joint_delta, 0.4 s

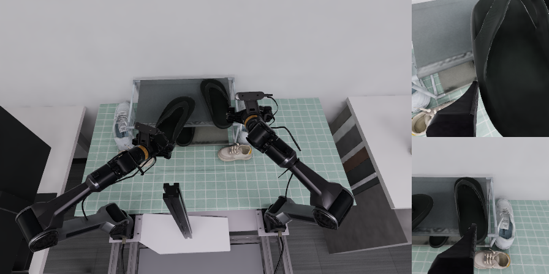R joints 44 65 -71 -41 60 52, 310 -180 365, 81 0 -58, 0 -100 0, 98. L joints -49 56 -46 30 38 -40, 246 128 265, 68 -36 -64, -42 -91 6, 93. Camera -187 -15 1040, 50 -3 -87, -4 -100 1

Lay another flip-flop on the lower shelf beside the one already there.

R500500500500500500501 L351476520535577411460
